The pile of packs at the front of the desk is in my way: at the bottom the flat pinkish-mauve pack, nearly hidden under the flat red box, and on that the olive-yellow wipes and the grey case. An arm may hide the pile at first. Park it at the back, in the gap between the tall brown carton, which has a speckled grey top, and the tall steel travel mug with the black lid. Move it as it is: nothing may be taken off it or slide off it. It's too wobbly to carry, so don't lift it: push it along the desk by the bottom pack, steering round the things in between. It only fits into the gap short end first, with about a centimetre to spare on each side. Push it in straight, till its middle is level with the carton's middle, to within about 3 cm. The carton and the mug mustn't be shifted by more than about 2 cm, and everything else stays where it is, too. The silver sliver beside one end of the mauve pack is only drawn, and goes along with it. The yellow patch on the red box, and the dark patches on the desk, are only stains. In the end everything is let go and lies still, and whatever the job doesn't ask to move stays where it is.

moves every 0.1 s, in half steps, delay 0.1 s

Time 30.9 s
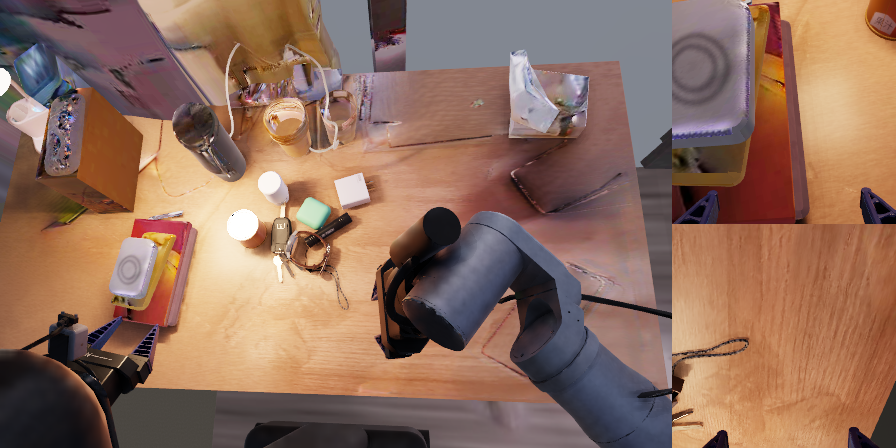C573 R491683261472596498507500400053e558623215 L396687261516561577598500479064e345609169

L473500482505496498500
L477500488506496500500
L480494490511496500500
L477500484509494499500
L479500487507494499500
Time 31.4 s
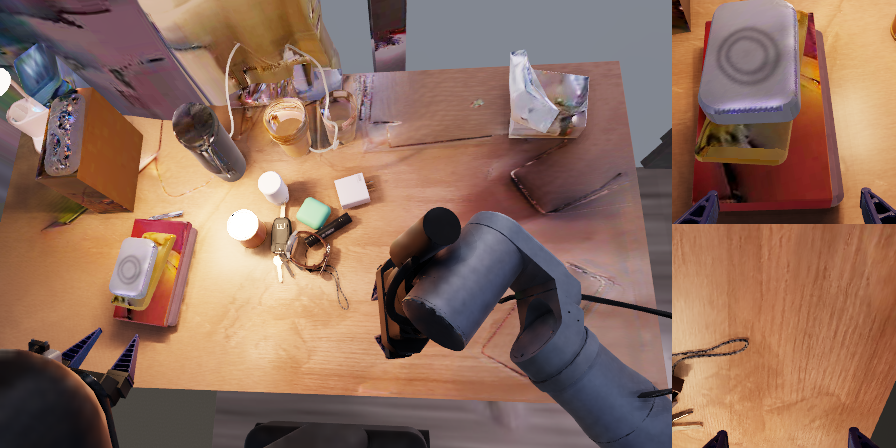C573 R491683261472596498507500400053e558623215 L390685258514553583599500483064e357603155

L479500489504496502500e590504457
L484500491504496502500e573504472
L486500492
L490498494507498499500e635524479
L496500494507500499500e683538468
